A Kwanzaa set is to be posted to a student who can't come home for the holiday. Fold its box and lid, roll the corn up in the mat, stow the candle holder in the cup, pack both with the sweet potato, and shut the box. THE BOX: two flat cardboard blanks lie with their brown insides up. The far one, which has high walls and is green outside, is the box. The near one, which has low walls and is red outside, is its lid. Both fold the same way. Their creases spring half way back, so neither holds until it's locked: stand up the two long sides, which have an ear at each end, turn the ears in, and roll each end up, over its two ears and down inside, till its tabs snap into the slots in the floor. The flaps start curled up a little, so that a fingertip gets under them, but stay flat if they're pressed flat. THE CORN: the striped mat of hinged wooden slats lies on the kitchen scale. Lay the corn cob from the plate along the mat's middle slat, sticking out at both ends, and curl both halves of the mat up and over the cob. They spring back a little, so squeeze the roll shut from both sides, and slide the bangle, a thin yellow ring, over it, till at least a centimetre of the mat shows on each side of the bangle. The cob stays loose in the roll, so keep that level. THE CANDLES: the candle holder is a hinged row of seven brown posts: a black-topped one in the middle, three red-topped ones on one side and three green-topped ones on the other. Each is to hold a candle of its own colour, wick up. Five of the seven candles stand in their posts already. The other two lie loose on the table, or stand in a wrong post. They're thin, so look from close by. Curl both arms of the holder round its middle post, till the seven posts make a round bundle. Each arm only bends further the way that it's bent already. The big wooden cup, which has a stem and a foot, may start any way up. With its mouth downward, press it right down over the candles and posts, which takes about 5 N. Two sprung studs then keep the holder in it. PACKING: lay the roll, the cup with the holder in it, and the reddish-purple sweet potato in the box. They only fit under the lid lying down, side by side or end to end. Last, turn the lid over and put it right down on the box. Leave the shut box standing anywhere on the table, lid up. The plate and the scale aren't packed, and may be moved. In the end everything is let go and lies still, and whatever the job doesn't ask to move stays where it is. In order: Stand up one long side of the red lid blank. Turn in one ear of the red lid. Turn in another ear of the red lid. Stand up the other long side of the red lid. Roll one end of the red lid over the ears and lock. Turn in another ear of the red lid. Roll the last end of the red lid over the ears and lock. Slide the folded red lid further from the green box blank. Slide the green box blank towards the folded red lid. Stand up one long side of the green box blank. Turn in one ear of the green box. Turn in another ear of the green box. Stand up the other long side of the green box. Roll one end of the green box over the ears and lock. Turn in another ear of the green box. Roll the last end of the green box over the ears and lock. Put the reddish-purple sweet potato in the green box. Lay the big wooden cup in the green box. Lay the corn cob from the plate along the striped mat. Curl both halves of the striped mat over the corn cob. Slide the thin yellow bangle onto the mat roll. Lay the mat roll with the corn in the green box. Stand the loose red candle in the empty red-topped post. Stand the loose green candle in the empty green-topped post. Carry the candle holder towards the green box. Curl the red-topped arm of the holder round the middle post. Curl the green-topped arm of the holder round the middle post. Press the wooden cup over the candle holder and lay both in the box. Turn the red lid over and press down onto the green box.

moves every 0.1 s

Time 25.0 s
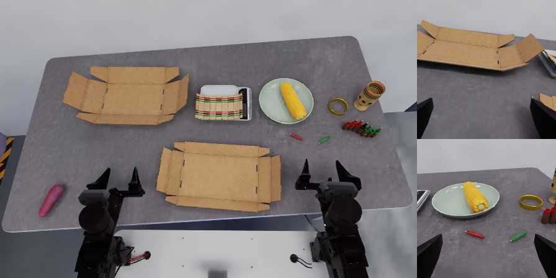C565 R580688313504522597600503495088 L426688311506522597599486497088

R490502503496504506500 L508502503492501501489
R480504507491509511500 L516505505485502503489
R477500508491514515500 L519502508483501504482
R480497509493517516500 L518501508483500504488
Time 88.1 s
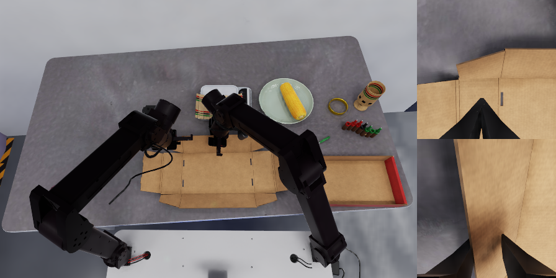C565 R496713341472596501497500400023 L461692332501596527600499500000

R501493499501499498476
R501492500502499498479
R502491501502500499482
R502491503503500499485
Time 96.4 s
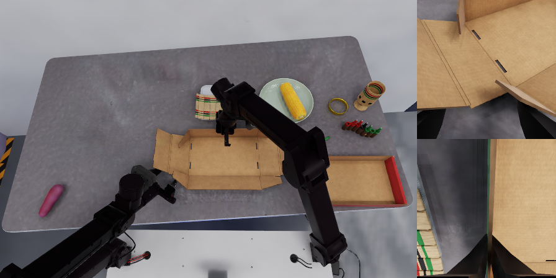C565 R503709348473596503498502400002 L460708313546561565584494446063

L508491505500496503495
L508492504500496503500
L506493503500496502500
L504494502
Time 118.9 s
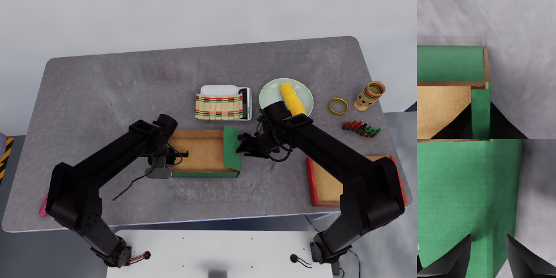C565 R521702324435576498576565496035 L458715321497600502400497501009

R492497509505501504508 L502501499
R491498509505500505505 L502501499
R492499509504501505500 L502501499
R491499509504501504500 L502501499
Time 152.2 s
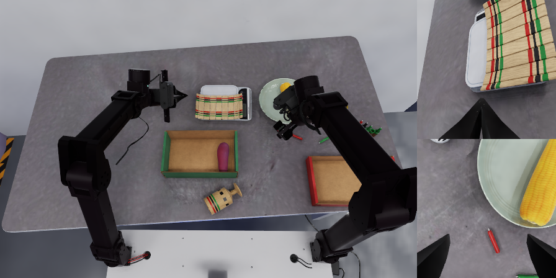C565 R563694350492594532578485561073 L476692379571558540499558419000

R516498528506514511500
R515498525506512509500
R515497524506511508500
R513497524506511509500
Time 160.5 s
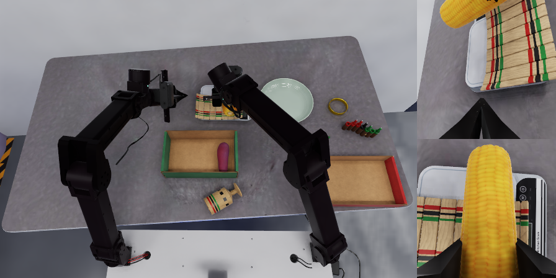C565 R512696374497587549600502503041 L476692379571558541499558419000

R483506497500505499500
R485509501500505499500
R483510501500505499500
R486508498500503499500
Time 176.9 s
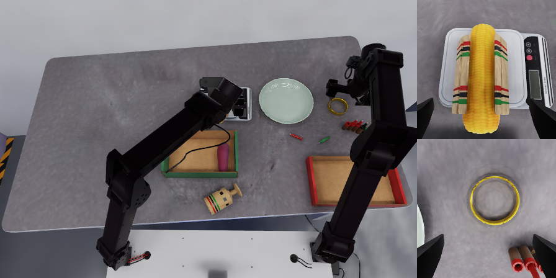C565 R613701370501599515596503471085 L501687365503579562600499498087

R508496499
R506497499
R503499498
hold
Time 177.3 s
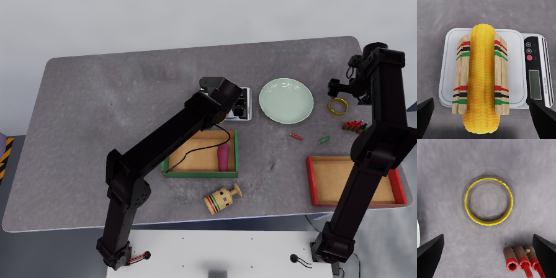C565 R615701370503599515596502471085 L501687365503579562600499498087

hold
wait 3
R502514506499500501500 L500510508
R504527512497500501500 L500519516
R504531511496500501500 L500520517500501499500
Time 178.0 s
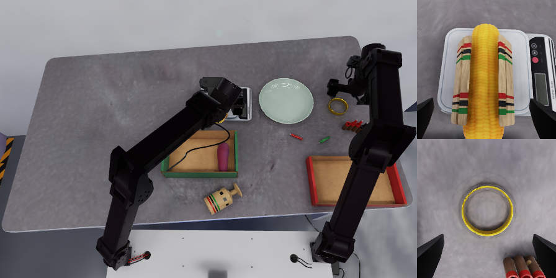C565 R616706373503599513595501470085 L500691369501579561600500498087

R502530508496500501500 L502518517
R503524508 L504516517
R502521507499500501500 L504516513
R501519505 L503513510
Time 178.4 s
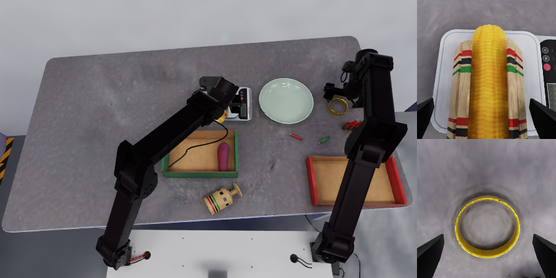C565 R617715375502600510595501470085 L499698374502579561600500498087

R501516504 L504509510
R500515504 L504509509
R500511503 L504506506
R499507501500499500486 L503504505
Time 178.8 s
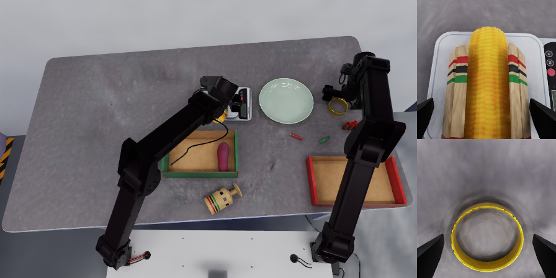C565 R617718376502599510595501470083 L500701377502579561600499498087

R499504501500499500486 L504504505
R499503501500499500490 L504506505
R499501502 L503507505
R499501502 L503506505
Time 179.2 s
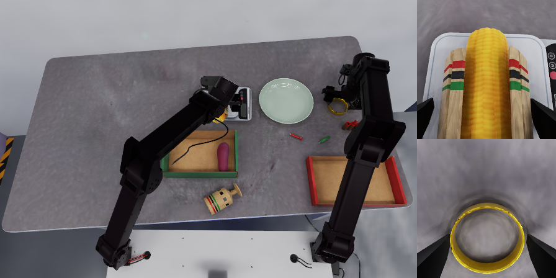C565 R617719376502599510596501470073 L500703379502579561600499498087

R499502501 L503504505
R499503500500500501483 L503502503501501499487
R499502500500500501483 L503500501501501499487
R500501500500500500490 L503500500500501499491
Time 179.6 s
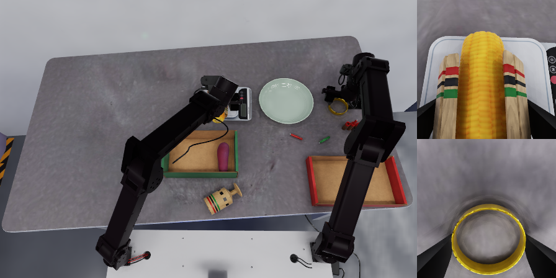C565 R617719376502599510596501471067 L500704380503578562600499497076

R500501500500500500490 L501501499
R500501500500500500490 L501501499
L502502499
L502502499500501499485
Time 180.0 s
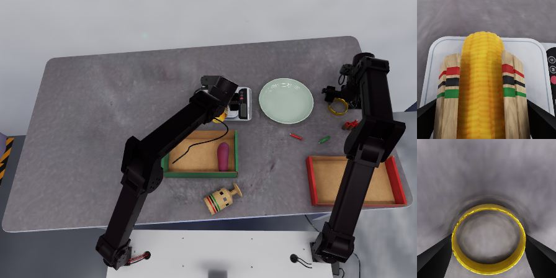C565 R617719376502599510596501471067 L500704380503578562600499497072

L501501499500500499485
L501502499499500500490
L500503498
L499503498
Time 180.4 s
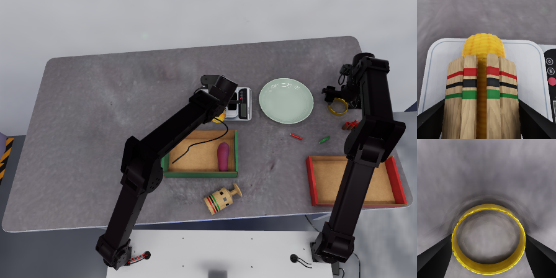C565 R617719376502599510596501471067 L501703381504578562600498497061

L499503499
L499502499
L499502499499500500485
L499501499500500500485
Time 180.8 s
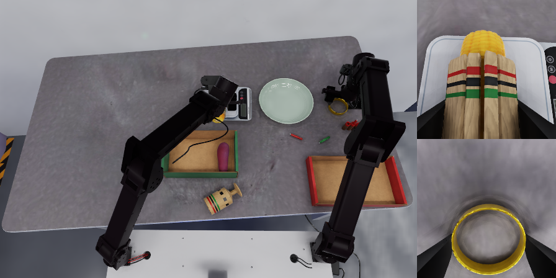C565 R617719376502599510596501471067 L501704380504578562600498497058

L499500500500500500488
L499500500500500500488
L499500500500500500488
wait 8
R498485497 L500486499
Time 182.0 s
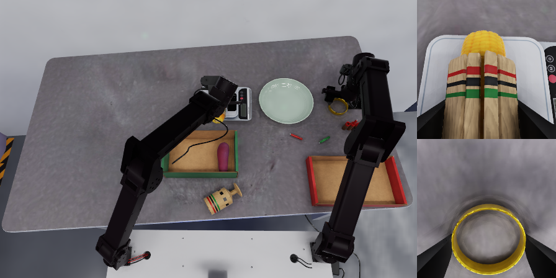C565 R617719376502599510596501471067 L500704380504579561600498497058

R495469494501500500490 L500472498
R488459491506498500490 L499467495501497500490
R482455492511497500490 L499466494503494499490
R479459495513496500490 L499469491503493499490
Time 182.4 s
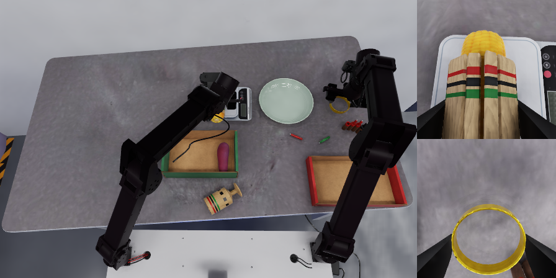C565 R613707372501599516596503473067 L500697376501581559600500499058

R486474499509498500490 L499477495503495498490
R483479497511497500490 L497477491504492498490
R477478492514496500490 L495475484504488498490
R476474494515496500490 L495476483504488499490
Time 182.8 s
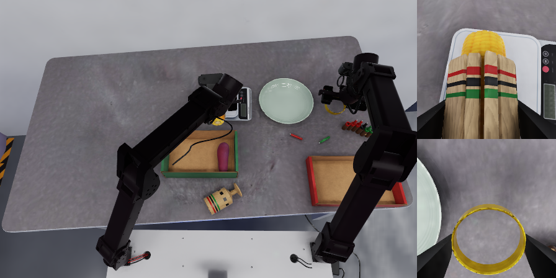C565 R605701368500596528597506478067 L499691370496581559600499508058

R474474497518496500490 L496475480503488499490
R471481492519496500490 L493474478503486499490
R475483495516497500490 L492476482503487499490
R474481497518496500490 L494473481504487498490
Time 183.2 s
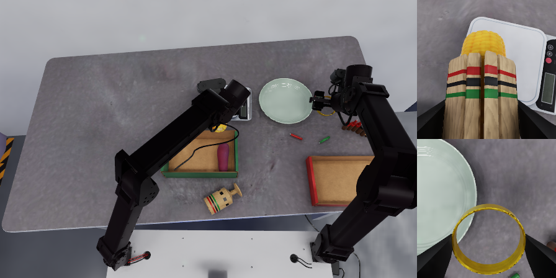C565 R596697364498590543598509485067 L497686362488581558598500520058

R471483493519496500490 L493473478504486498490
R474484495516496500490 L493475482504488499490
R474481497518496501490 L496481492504492499490
R471482493519497501490 L497488501504496499490
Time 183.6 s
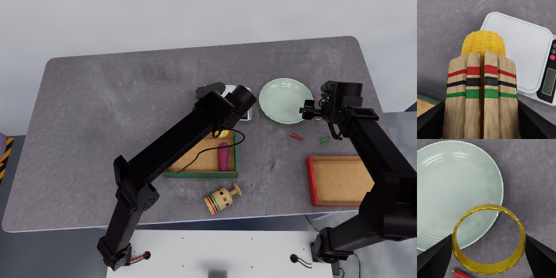C565 R587695360495581558599511492067 L497681353482581556595499531058

R474482494517497501490 L497491505504497499490
R474481496518497500490 L499492505504498499490
R472481492519497500490 L499491505504498499490
R475482494517497501490 L499491505504499499490
